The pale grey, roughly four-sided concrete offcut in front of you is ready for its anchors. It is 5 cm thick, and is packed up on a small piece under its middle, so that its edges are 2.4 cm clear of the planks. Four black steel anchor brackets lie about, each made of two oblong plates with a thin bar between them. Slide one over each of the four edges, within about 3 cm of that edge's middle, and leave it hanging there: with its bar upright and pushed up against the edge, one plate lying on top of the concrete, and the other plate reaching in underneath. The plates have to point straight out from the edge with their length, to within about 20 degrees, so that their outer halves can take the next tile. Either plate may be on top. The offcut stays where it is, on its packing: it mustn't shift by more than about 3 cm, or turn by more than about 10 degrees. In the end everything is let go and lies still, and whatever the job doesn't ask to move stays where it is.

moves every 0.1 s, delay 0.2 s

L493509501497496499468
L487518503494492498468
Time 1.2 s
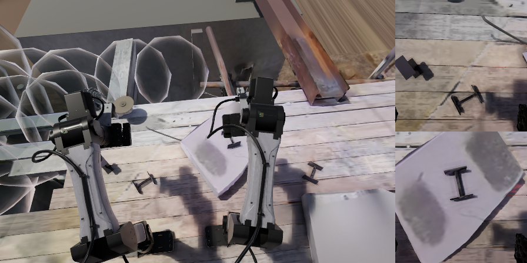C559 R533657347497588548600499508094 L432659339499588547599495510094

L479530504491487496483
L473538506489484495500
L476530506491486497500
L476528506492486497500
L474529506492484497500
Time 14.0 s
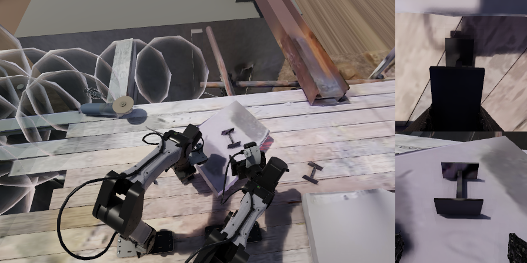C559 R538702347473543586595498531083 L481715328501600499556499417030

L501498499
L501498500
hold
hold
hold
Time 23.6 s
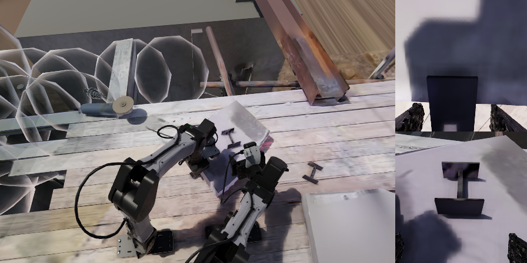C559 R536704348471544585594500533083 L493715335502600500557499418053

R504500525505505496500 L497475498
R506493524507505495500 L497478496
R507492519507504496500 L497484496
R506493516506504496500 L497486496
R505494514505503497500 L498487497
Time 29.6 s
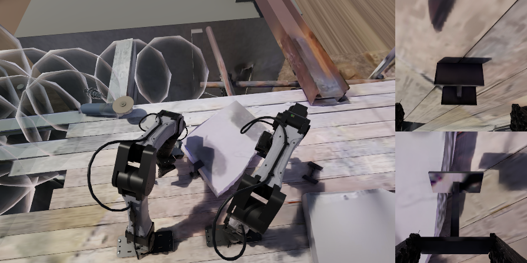C559 R559693339493599514588513454055 L452716335460587471558499419084

R510530472469508508490
R503531476471506510490
R498527479474504511490
R494519481478503510490
R489511484482502509490
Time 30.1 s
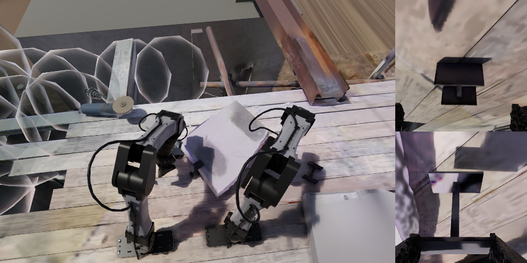C559 R565708335484597483582504443055 L452716335460587471558499419084

R485506486484501507490
R483503488485501507490
R482502488486500507490
R483499488487500506490
R483497487488501505490
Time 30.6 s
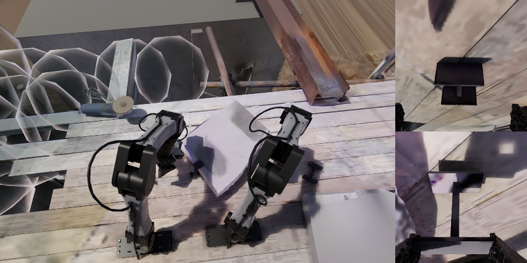C559 R564713336479595475581502442055 L452716335460587471558499419084

R483496488489501505490
R482496488489501505490
R484496487489501506490
R486496486490501506490
R487496485490501506490
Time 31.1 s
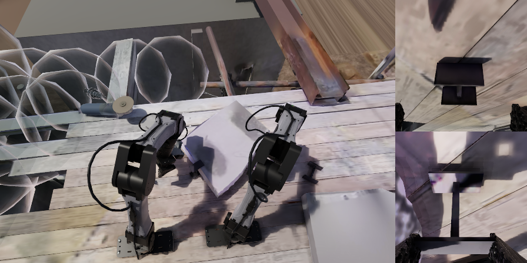C559 R561714338480594473582501443055 L452716335460587471558499419084

R487496484490501506490
R488496484490501506490
R488496484490501506490
R488496485490501506490
R490496488492501505490
R493495490495500503490
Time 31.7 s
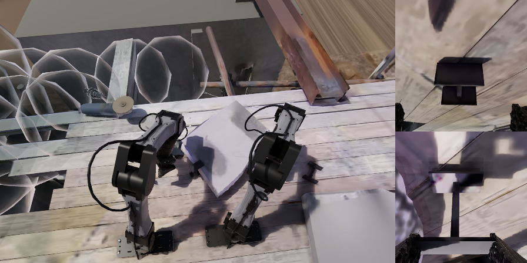C559 R560714337478593470581500442055 L452716335460587471558499419084

R496496493497500502490
R498497496
R499498498
hold
hold
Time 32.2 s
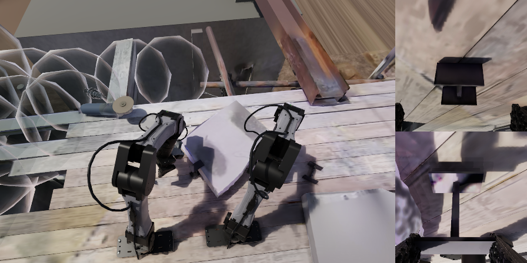C559 R558713334475590464581500442055 L452716335460587471558499419084

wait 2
R498500503
R495500505
R493500507
R492500508
R492500508502501499490
R494500506
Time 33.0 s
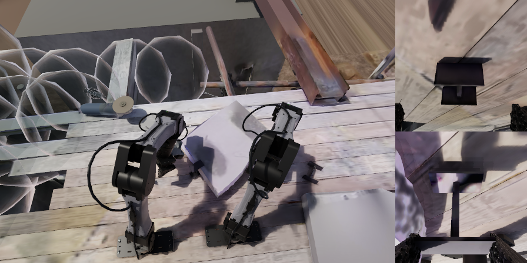C559 R557713334475590464582499442055 L452716335460587471558499419084

R494500506
R494500507
R495500507
R497500506
R500500504
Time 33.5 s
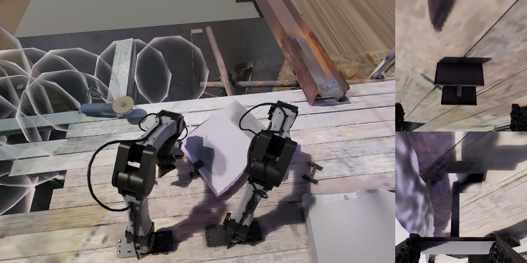C559 R553713336475590464582499442055 L452716335460587471558499419084

R501500503
R501501503
R501501503
R501501503
R501501503
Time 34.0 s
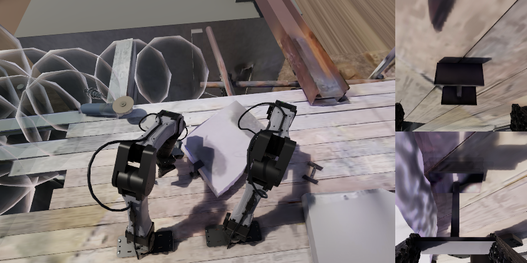C559 R553713336475590464581499442055 L452716335460587471558499419084

R501501503
R501500502
R501500502
R501500502
R501500502
R501500502
R501500502
R501500502
R501500502
R501500502
hold
R497500505
R494500507
R491501509
R490501508
R490501507
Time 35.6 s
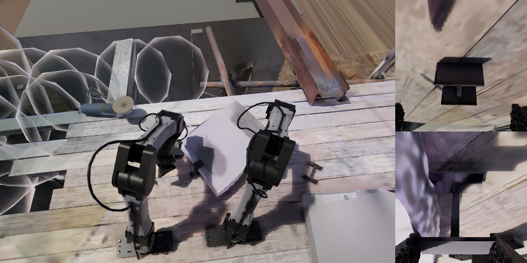C559 R552713338477591466582499442055 L452716335460587471558499419084

R490501505
R490501504
R490502501497501502490
R490502501496501502490
R491502501497500503490
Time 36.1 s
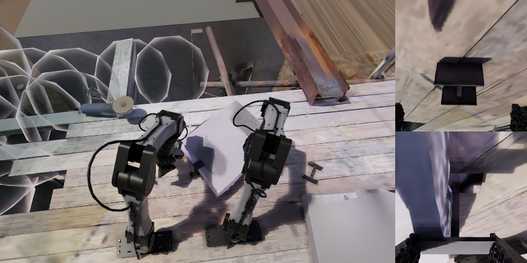C559 R550713341478592468581499442055 L452716335460587471558499419084

R491502501497500503490
R491502500498500504490
R492502500498500504490
R492502500498500505490
R491502500498500505490
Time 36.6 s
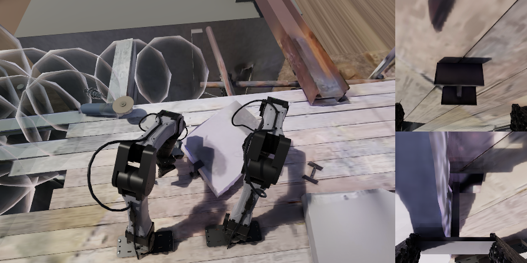C559 R550713341479592467581497442055 L452716335460587471558499419084

R492502500498500504490
R492502500498500504490
R492502500498500504490
R492502500498500504490
R493502500499501504490
R493502499499501504490
R493502500500501504490
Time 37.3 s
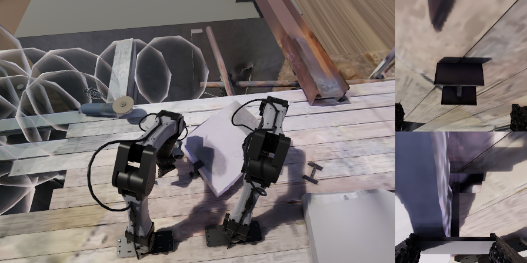C559 R550712342479592466582497442055 L452716335460587471558499419084

R493502499500501504490
R493502499500501504490
R493502499499501504490
R493502499499501504490
R493502499499501503490
R493502499500501503490
R496501500500500502490
R499500500500500501490
R501500501500500500490
R500500501500500500531
R500500501500500500531
R502500500500500499526
R512499496499499495500
R513499496499499495500
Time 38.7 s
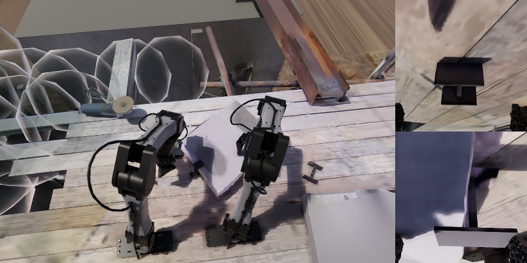C559 R546713343475591466582501442085 L452716335460587471558499419084

R512499496499499495500
R512499496499500495500
R511499496499499495500
R510499497499499495500
R510499497499499495500
R509499497499499496500
R509499497499499496500
R508499497500499496500
R505499498500499497500
R504499499
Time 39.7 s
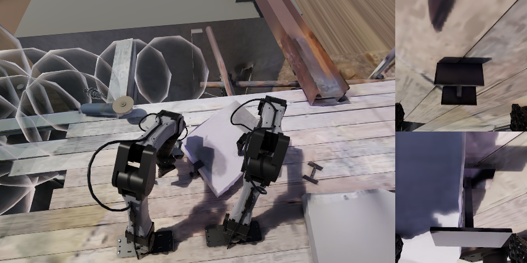C559 R547713343476591466582500442085 L452716335460587471558499419084

R504499499
R504500499
R503500499
R503500499
R503500499
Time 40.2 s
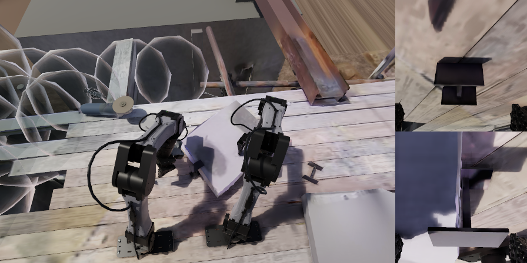C559 R548713342477591466582499443085 L452716335460587471558499419084

hold
hold
hold
hold
hold
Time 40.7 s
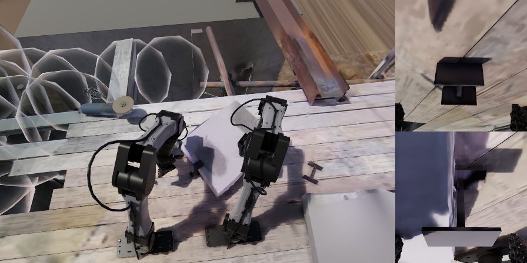C559 R549712342479592465583497444085 L452716335460587471558499419084

R500490503504501498500 L496510497
R501480506507501496500 L491518494501500499500
R500479506506501497500 L492518495
R496475507507501498500 L492517499503501498500
R494476508507501500500 L495514504505502498500
R492476506506501501500 L494515502505502498500
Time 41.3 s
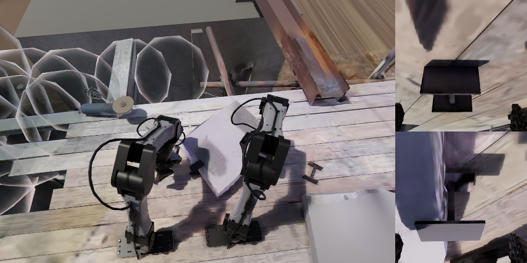C559 R552709343486594470583494444085 L450721331461586467560497420084

R490477505506501501500 L494512503505503498500
R489480503504501502500 L496508505505503498500
R488484501502501503500 L497505507506503498500
R487487501501501504500 L497504507505503499500
R487489501501501505500 L496504505505503499500
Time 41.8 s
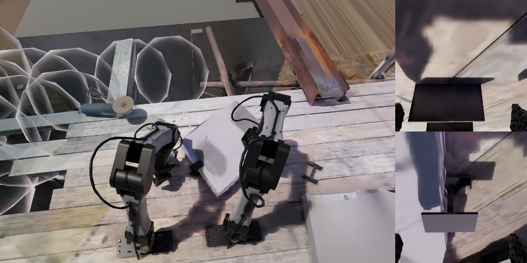C559 R554704345491597476582494444085 L448727329462587467560496420084

R486490501501501505500 L495504504504503500500
R486490501501501505500 L495505503504503500500
R486490502501501505500 L496502505504503500500
R488491501501501505500 L497499506504503500500
R489494501501500505500 L497497507504503500500
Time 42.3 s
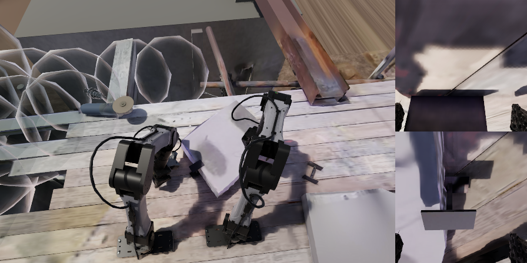C559 R554703344491596475582493443085 L447730328463587468560496420084

R491497501501500504500 L497497506504503500500
R494499501 L497497506503503500500
R497500502 L497496505503503501500
L498496505503502501500
L498497504
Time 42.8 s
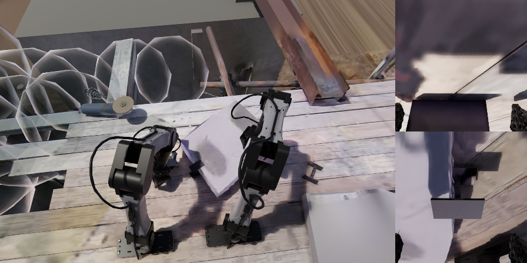C559 R551702344487596476582497442085 L447730329463588469559497420084

L499499502
hold
hold
hold
hold
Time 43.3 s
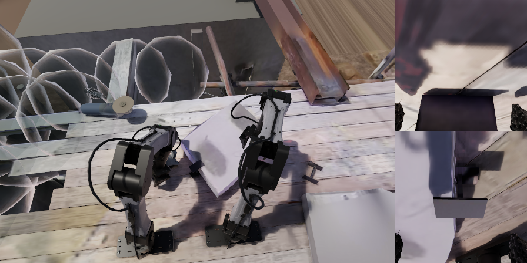C559 R551702344486596476582497442085 L446729330462588472558499419084

L500500499500500500460
L500500499500500500460
L500500500500500500460
L500500500500500500460
L501500500500500500460
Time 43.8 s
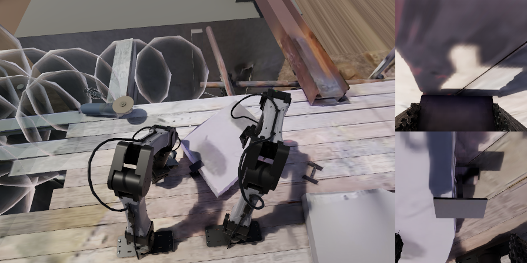C559 R551702344486596476582497442085 L446730330461588472558500419056

L501500500500500500460
R515504499502499499460 L502492506503500499490
R528507497504499500460 L504484513506499498490
R540510495506498499478 L508474519508498495490
R548512494507497499500 L512467524509497493490
